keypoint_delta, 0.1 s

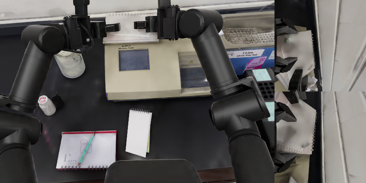R 21 632 714, -36 64 68, 93 23 27, 86. L -118 626 704, 48 52 71, 88 -30 -38, 68. Camera 859, -2 84 55, 100 3 0

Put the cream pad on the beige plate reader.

R491511506501499497491499498 L510511507502499496512498497
